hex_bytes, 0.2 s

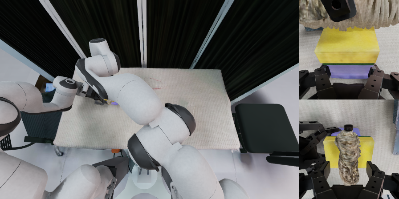R -239 731 333, -4 94 -34, 99 0 -13, 63. L -273 833 329, 83 54 -11, -13 0 -99, 58. Camera 856, 1 93 36, 100 -1 0

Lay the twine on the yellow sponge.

80480074E80D800812000800800800800800800010
